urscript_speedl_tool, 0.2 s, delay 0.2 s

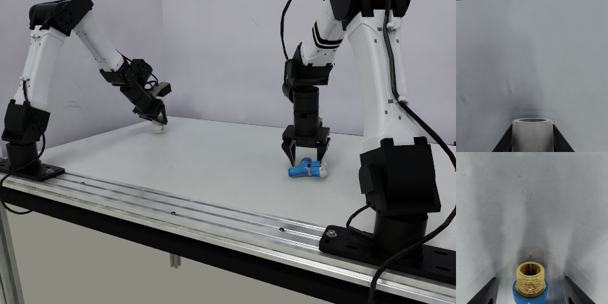R 194 279 832, 10 98 18, 91 -2 -41, 59. L -238 253 1233, 42 71 56, 80 0 -60, 34. Camera 294, 0 29 96, 100 0 0

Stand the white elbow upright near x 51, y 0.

speedl(in_tool([0.000, 0.000, 0.000, 0.00, 0.00, 0.00]), a=5) # right
rq_move(206) # right
speedl(in_tool([0.003, 0.002, -0.001, -0.02, 0.00, 0.02]), a=5) # left
rq_move(75) # left
